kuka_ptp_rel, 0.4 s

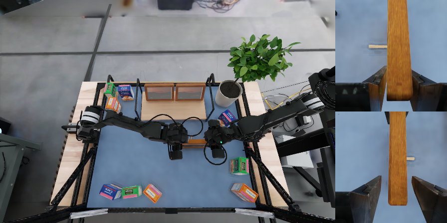R joints 16 69 40 -33 8 14, -57 -186 111, 0 50 -87, 100 1 0, 41. L joints -7 122 88 -22 -4 -7, -58 -63 82, 0 -57 -82, -100 -1 1, 21. Camera -252 15 920, 41 0 -91, 0 -100 0

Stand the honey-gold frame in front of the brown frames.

R: PTP_REL {A1 0.49, A2 -1.62, A3 -0.56, A4 -0.80, A5 0.36, A6 0.41}
R: GRIP(46.4)
L: PTP_REL {A1 0.01, A2 -0.45, A3 0.98, A4 -1.49, A5 0.02, A6 0.03}
L: GRIP(0.0)
